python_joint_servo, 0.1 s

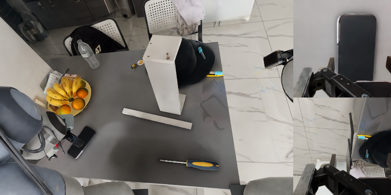R joints -2 -62 -9 -159 -5 125 -6, 346 -323 385, 45 0 -90, 1 100 0, 88. L joints 8 3 31 -157 -7 159 78, 303 517 45, 0 0 -100, 54 84 0, 88. Camera -12 -15 868, 52 17 -83, -2 -98 -21
right.servo_j([-0.035, -1.079, -0.157, -2.775, -0.089, 2.174, -0.100])
right.gripper.move(0.088)
left.servo_j([0.148, 0.057, 0.535, -2.733, -0.122, 2.780, 1.366])
left.gripper.move(0.088)

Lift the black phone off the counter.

left.servo_j([0.147, 0.051, 0.539, -2.741, -0.118, 2.785, 1.366])
